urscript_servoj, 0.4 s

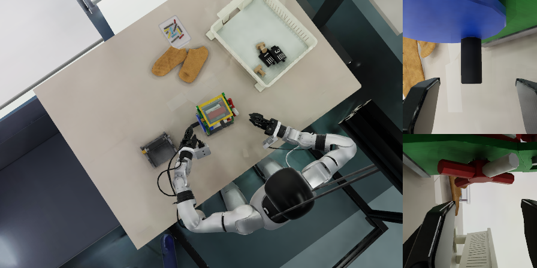R joints -5 -66 39 -28 -39 12 -22, 281 -102 89, 83 56 -2, 3 0 100, 39. L joints -43 61 -41 13 6 -22 -24, 369 120 68, 60 -64 -47, -56 8 -83, 50. Camera 188 191 1474, 11 -7 -99, -55 -84 0
servoj([-0.0915, -1.1490, 0.6849, -0.4873, -0.6806, 0.2114, -0.3755]) # right
rq_move(132) # right
servoj([-0.7520, 1.0729, -0.7138, 0.2284, 0.1119, -0.3813, -0.4112]) # left
rq_move(98) # left

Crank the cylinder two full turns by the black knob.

rq_move(129) # right
servoj([-0.6769, 1.1843, -0.6678, 0.1363, 0.0514, -0.3917, -0.4020]) # left
rq_move(83) # left
